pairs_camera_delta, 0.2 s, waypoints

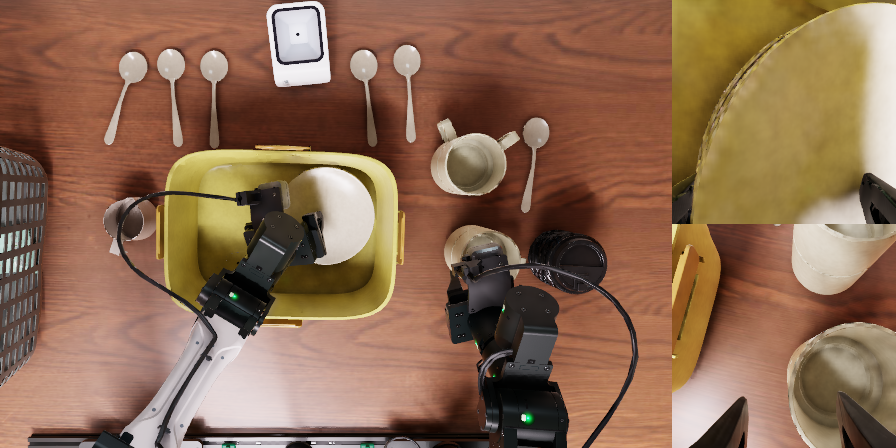R 184 72 851, -13 -55 82, 97 -23 0, 41. L -59 -3 983, 30 -44 85, 92 -11 -39, 71. Camera 1018, 1 7 -100

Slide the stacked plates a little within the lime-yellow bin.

R: rotation rx=+0.0 ry=-0.1 rz=+0.0 grip=-1 | L: position x=+7 y=-2 z=-6 rotation rx=+0.8 ry=+0.6 rz=+0.6 grip=+1
